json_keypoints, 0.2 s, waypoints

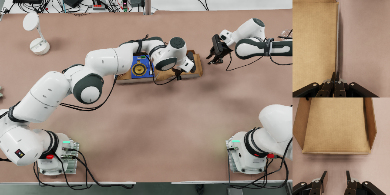R 534 -394 39, -4 42 -91, 100 8 -1, 40. L 422 -177 32, 0 -14 -99, -100 -9 1, 4. Camera -91 14 1037, 34 1 -94, 0 -100 -1
{"right": {"points": [538.9, -445.1, 147.6, 503.9, -396.9, 39.2, 563.6, -391.9, 38.7]}, "left": {"points": [421.9, -159.5, 150.8, 410.1, -177.7, 32.2, 433.8, -175.6, 31.9]}}

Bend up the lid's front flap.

{"right": {"points": [536.9, -449.8, 142.6, 502.6, -395.9, 36.7, 562.3, -391.5, 36.5]}, "left": {"points": [427.7, -155.6, 154.2, 419.2, -181.6, 37.0, 439.1, -179.8, 36.8]}}
